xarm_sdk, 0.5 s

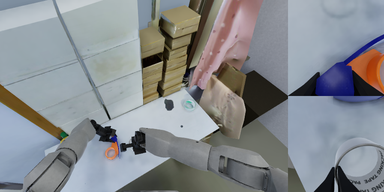R 392 99 115, -4 17 -98, 97 23 0, 5. L 478 258 46, -17 -62 -76, -97 25 1, 43. Base. Camera 160 62 1031, 57 -1 -82, 0 -100 1
right.set_servo_cartesian([392.5, 99.4, 115.3, 179.8, -10.1, 103.4])
right.set_gripper_position(44)
left.set_servo_cartesian([477.6, 257.6, 45.6, 179.5, -40.1, -104.2])
left.set_gripper_position(403)
base.move(0.0, 0.0, 0.0)

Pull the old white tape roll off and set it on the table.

right.set_servo_cartesian([416.7, 52.4, 112.2, 179.7, -10.7, 103.8])
right.set_gripper_position(0)
left.set_servo_cartesian([477.6, 257.3, 45.7, 179.5, -40.2, -104.2])
left.set_gripper_position(330)
base.move(0.0, -0.1, 0.0)
